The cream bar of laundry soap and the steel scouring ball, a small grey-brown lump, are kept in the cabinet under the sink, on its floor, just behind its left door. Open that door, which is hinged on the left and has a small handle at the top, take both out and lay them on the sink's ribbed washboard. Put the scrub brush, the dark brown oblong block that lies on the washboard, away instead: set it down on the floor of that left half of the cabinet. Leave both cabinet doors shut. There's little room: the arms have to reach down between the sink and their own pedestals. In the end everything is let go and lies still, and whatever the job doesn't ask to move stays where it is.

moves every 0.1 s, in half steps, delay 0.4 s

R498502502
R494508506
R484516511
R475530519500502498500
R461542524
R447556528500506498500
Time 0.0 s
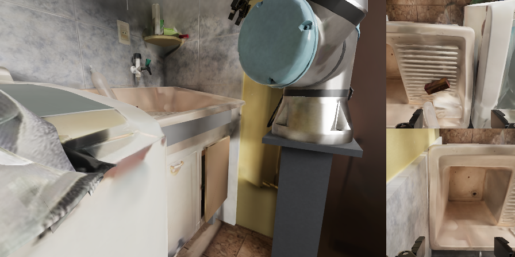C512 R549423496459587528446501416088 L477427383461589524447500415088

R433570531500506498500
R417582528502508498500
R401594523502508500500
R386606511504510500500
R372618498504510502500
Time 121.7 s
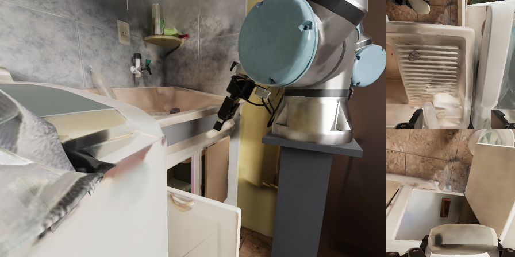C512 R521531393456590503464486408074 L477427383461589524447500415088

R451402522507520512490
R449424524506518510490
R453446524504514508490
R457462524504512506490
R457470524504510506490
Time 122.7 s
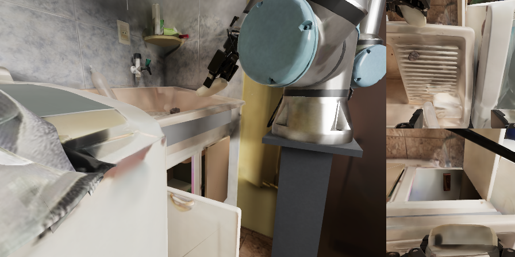C512 R513501396448584514452485414074 L477427383461589524447500415088

R459492526504510502490
R459496526506510502490
R457496528506510502490
R457498528506512502490
R457496528506512502490
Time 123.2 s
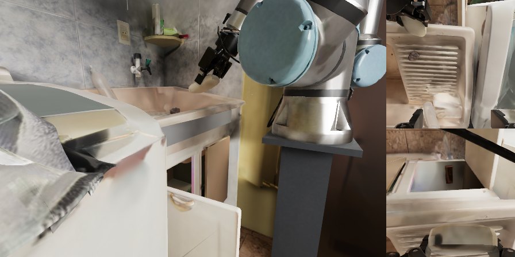C512 R507498400448583519448486416074 L477427383461589524447500415088

R457496526504512504490
R457498526504510502490
R457502526506510502490
R457502528506510502490
R457504528506512504490
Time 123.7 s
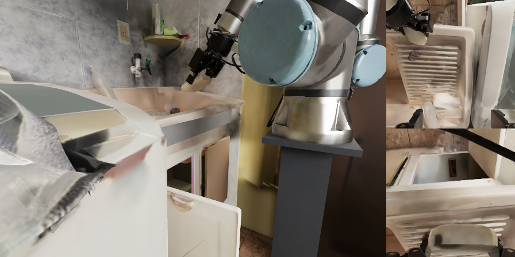C512 R501498404448582525443488419074 L477427383461589524447500415088

R457504528506512504490
R457504528506512504490
R457504526506512502490
R457504526506512502490
R457506526506512502490
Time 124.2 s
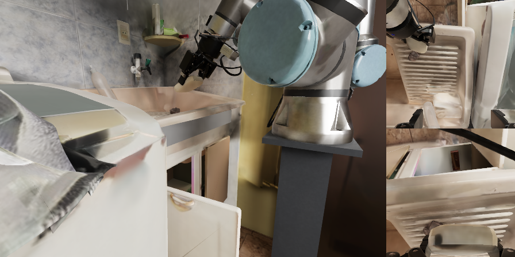C512 R494498408449581530439490422074 L477427383461589524447500415088

R459508528506512502490
R459508528506512502490
R459508528508512502490
R457508528508512504490
R457508528508512504490
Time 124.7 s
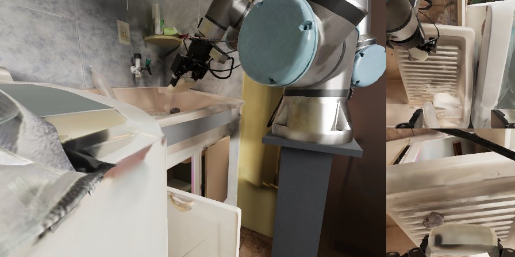C512 R488499412450579536434492425074 L477427383461589524447500415088

R457508528508512504490
R457508526506512502490
R459510526506512502490
R459512526508512502490
R459512526508512502490
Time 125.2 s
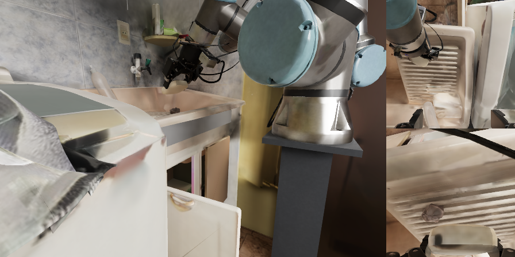C512 R482500416452577542429494430074 L477427383461589524447500415088

R459512526508512504490
R459512526508512504490
R459512526508514504490
R459512526508514504490
R459512526508514502490
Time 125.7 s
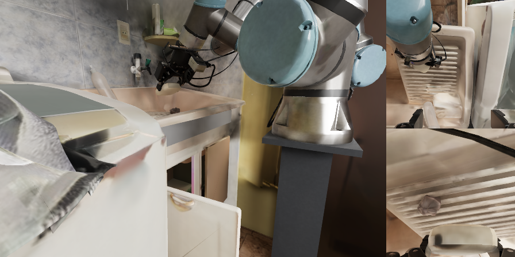C512 R476502420454575548425496434074 L477427383461589524447500415088

R459514526508514502490
R459516526508514502490
R459516526510514504490
R461518526510514504490
R461518526510514504490
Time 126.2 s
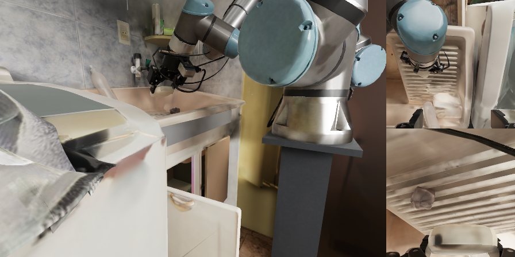C512 R470504424457572554421498439074 L477427383461589524447500415088

R461518526510516504490
R461518524510516504490
R467514520508512504490
R469516519508514504490
R469520517508514504490
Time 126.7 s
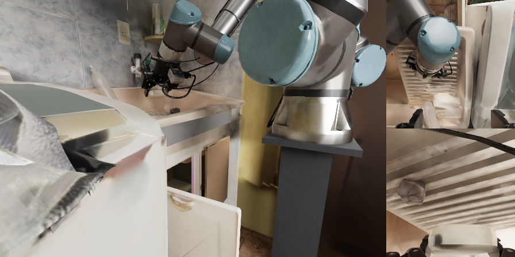C512 R464506428460569561416500445074 L477427383461589524447500415088

R469522519508514504490
R469524517510514504490
R471524517510514504490
R473522515508514504490
R475520515508514504490
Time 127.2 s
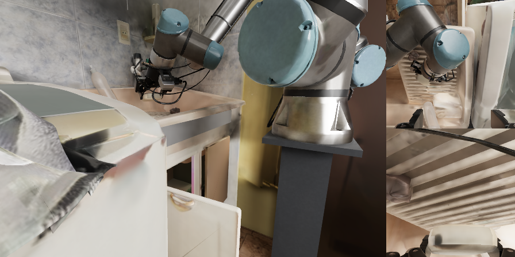C512 R458509431464565567412500452074 L477427383461589524447500415088

R479518513506512504490
R482518509506510504490
R488520507506508504490
R492520504506508504490
R494520502506508502490
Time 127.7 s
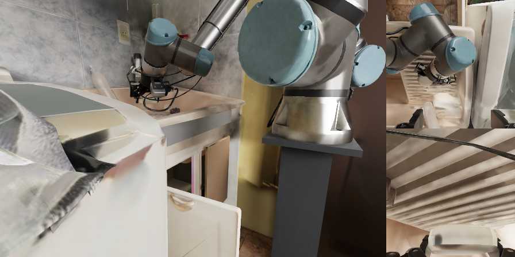C512 R454512433468561572409501458074 L477427383461589524447500415088

R496518502506508502490
R498518502504506502490
R498516502504506502490
R498514502504506502490
R498514502504504502490
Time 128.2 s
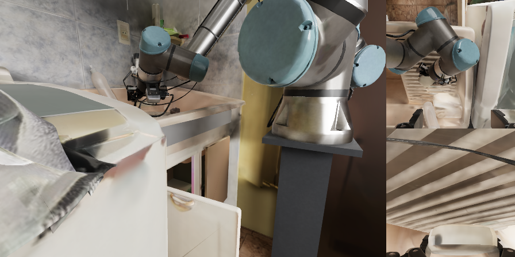C512 R452515435470558576407501463074 L477427383461589524447500415088

R498512500
R498510500502504502490
R498510500
R498508500
R498508500502504502490
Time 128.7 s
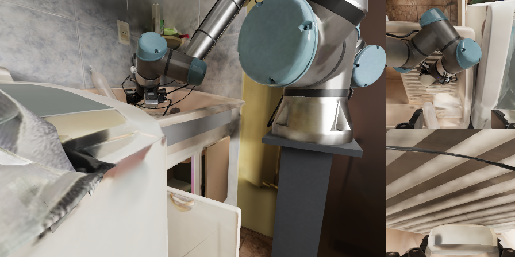C512 R452518435472556578406501466074 L477427383461589524447500415088

R498508500
R498508500
R500508500502504500490
R500508500
R500508502502504500490
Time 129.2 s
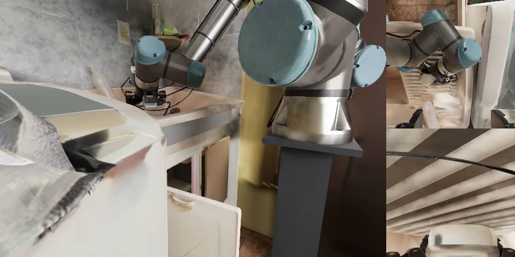C512 R452519435473555579405500468074 L477427383461589524447500415088

R498508502
R498508502502502502490
R498506500
hold
R500502500502500502514
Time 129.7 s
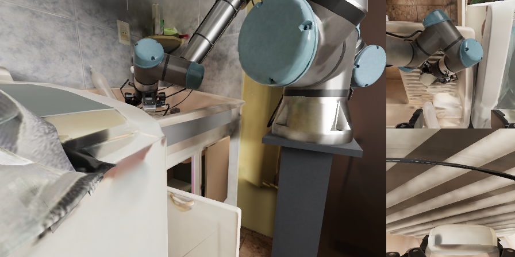C512 R452520435474554580405500469074 L477427383461589524447500415088

R500500500500500500514
R500500500500500500514
R500500500500500500514
R500500500500500500513
hold
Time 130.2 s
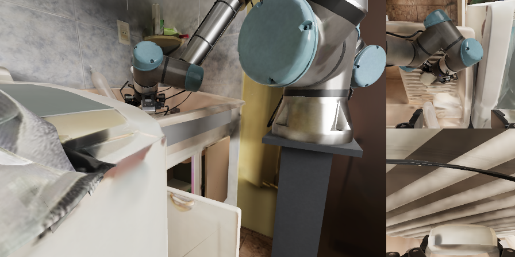C512 R451521435475553581405500470074 L477427383461589524447500415088

hold
hold
hold
hold
hold
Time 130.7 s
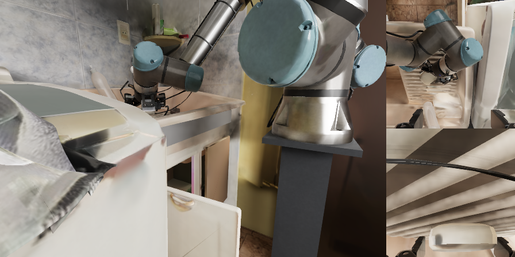C512 R451521435475553581405500470087 L477427383461589524447500415088

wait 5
R502480494496492494500
R501458488492482490500
R509440474487472485500
R516428463483462483500
R520438457485464485500
R522448457487466487500
R522460457489470488500
R522468459490474490500
R522472459492474490500
R516478467494480494500
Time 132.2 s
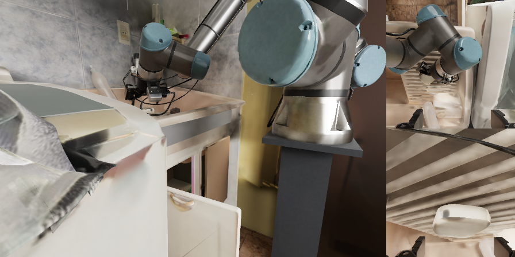C512 R453514431468560573410505457087 L477427383461589524447500415088

R518480467494480494488
R518482465494480494488
R520482463494480494488
R522484461494478494490
R522484459494478494500
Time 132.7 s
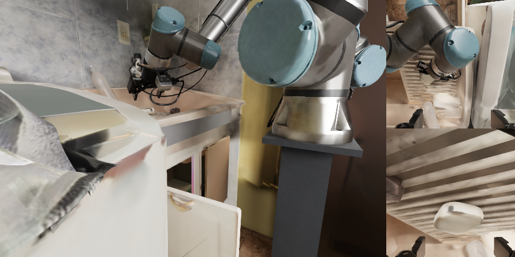C512 R456509425462565565417507445087 L477427383461589524447500415088

R522486463494480494500
R522486461494480494492
R522486461494480496492
R524488459496480496492
R524488459496478496490
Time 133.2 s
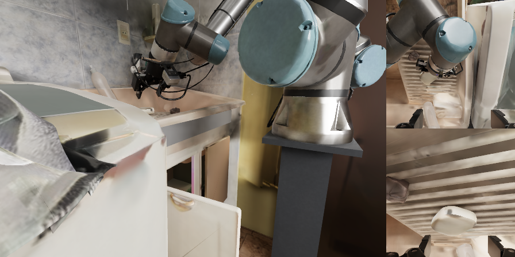C512 R459507420457569559424507436075 L477427383461589524447500415088

R524488457496478496500
R524488461496478496500
R524490459494478496493
R524490459494478496494
R526490459494478496495
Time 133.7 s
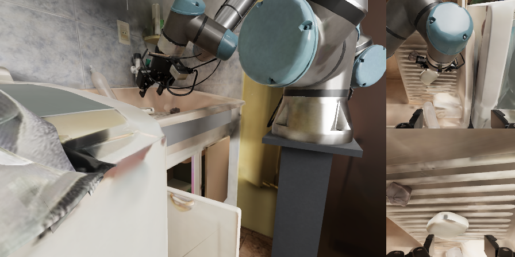C512 R462505414453571552431507428067 L477427383461589524447500415088

R526490457494478496495
R526490457496478496500
R524492461496480496500
R524492461496478496493
R526494461496478496492
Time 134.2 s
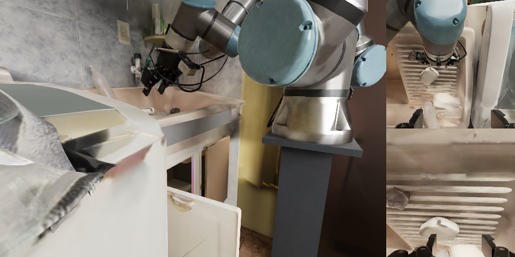C512 R466504408449574544440507420061 L477427383461589524447500415088

R526494459494478496493
R528494457494478496490
R528494457494478498500
R526494459496478498500
R526496459496478498493
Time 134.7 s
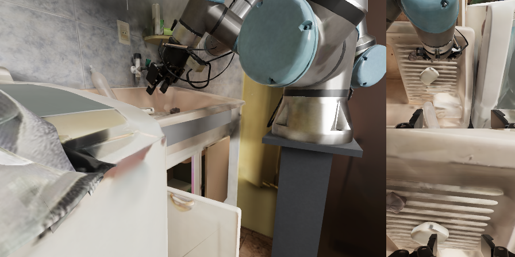C512 R470503401446576536450506413055 L477427383461589524447500415088

R526496459496478498494
R528496459494478498495
R528496459494478498495
R530496459494478498500
R528498459496478498500
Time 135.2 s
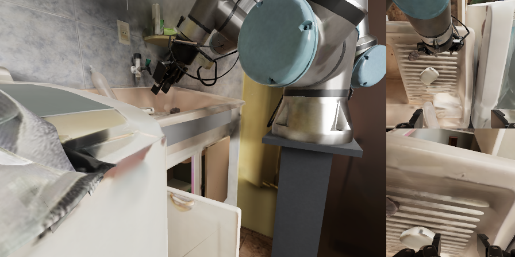C512 R473502395444578528459504409050 L477427383461589524447500415088

R528498459496478498492
R528498459496478498492
R528500459496478498492
R528500459494478498490
R528500459494478498500
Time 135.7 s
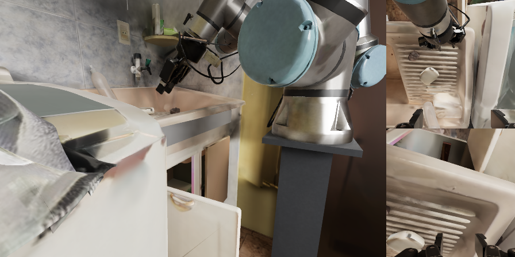C512 R477502389442579520470502405045 L477427383461589524447500415088

R528500459494478498500
R528502459494478498493
R528506459496478498494
R528510459496478496494
R528512459496478496494
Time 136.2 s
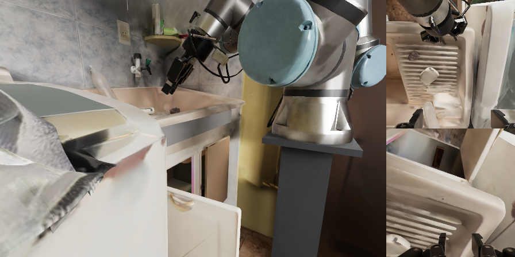C512 R482502382441580510482499402036 L477427383461589524447500415088

R528512459496478496500
R528514459494480496500
R524510467496484498500
R522512467496484498492
R522514467496482498492
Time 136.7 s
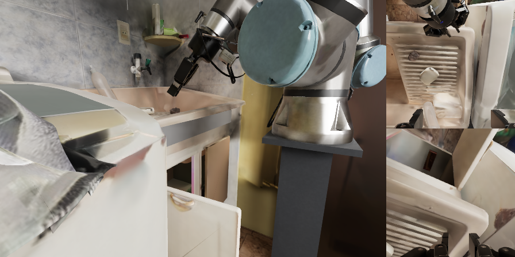C512 R485504377442581502492497400030 L477427383461589524447500415088

R522516465494480498492
R522518461494480498490
R524522461494480498500
R524522461494480498500
R519518469496484498500
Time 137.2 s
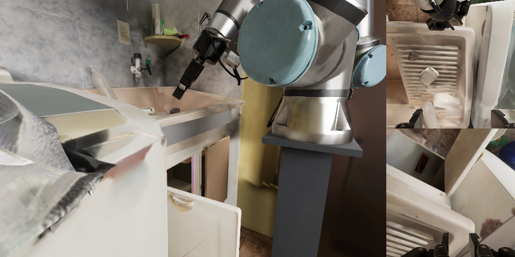C512 R489506371443582495502495400026 L477427383461589524447500415088

R517522469496484496492
R515526471496484496492
R513530469496484496492
R512534467494482496490
R512536467494482496500
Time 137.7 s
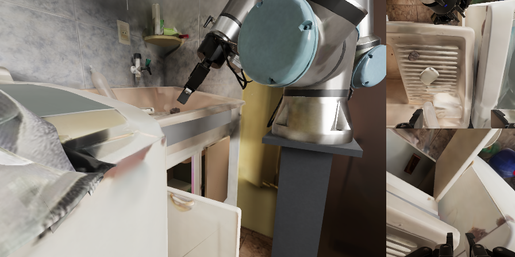C512 R492509365445582486512492401020 L477427383461589524447500415088

R514536467494482496500
R512536467496482496500
R511530473496486496500
R511532475496488496493
R511534475496488496493
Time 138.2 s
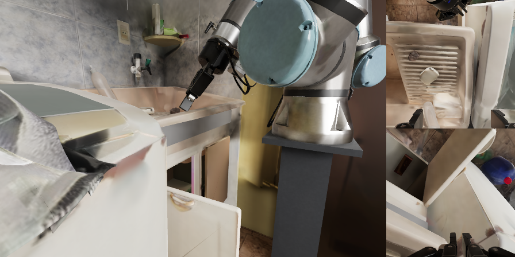C512 R494513361448583480520489403011 L477427383461589524447500415088

R509536474496488496493
R511540473496486496491
R511540473496486496500
R509540472496486496500
R509540472496486496500
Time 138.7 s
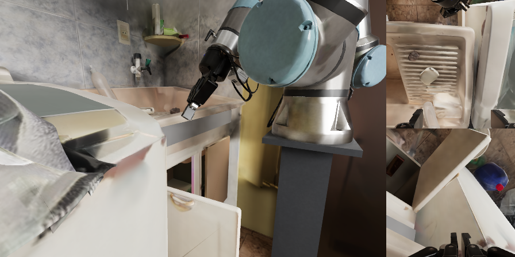C512 R496518357451583474527486405007 L477427383461589524447500415088

R509542472496486496500
R507532478496490496500
R505532480496490496500
R505534480496490496500
R505536478496490496500
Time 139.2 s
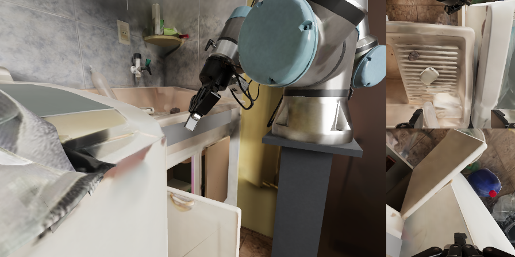C512 R497524353455584469533484407000 L477427383461589524447500415088

R505540478496490496500
R505542478496490496500
R505542476498488496500
R505542476498488496500
R505542474498488496500
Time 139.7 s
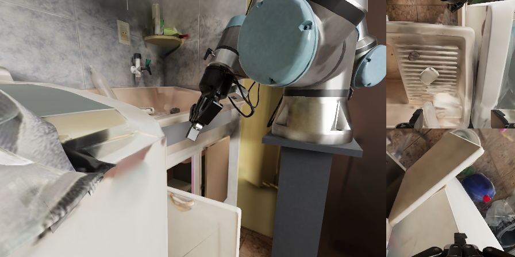C512 R498529349459584465538481409000 L477427383461589524447500415088

R503534480498490496500
R503534482496492496500
R503536482496492496500
R503538480496492496500
R503542480496492494500
